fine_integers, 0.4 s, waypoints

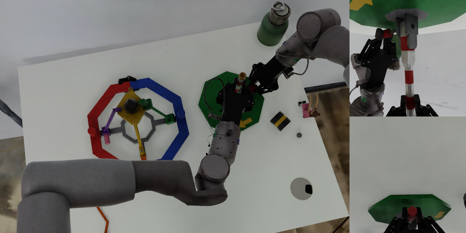R 490 -263 26, -15 48 -87, -96 -28 1, 15. L 468 -197 147, 84 -47 -26, 48 87 0, 14. Camera 156 33 960, 31 -6 -95, -21 -98 0
49029,-26267,2642,-22174,16635,6002,1476,46838,-19743,14692,4657,17936,-3512,1395

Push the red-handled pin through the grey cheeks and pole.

49022,-26071,2727,-21901,16714,6163,0,46837,-19753,14707,4652,17932,-3527,0
